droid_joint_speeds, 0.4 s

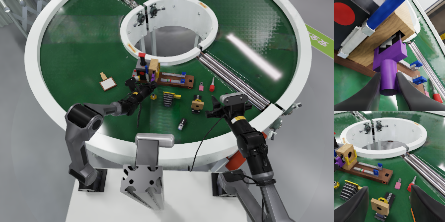R joints 15 42 -42 2 28 -2, 254 -227 292, 90 23 -36, 26 -97 2, 49. L joints -29 112 -53 -2 -35 -47, 455 53 88, 84 -44 -33, -9 -70 71, 18. Camera -145 -39 921, 47 1 -88, 4 -100 1

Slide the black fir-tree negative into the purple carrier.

[0.00, 0.00, 0.00, 0.00, 0.00, 0.00, 0.50, 0.01, 0.02, -0.02, 0.00, 0.00, 0.01, 0.84]
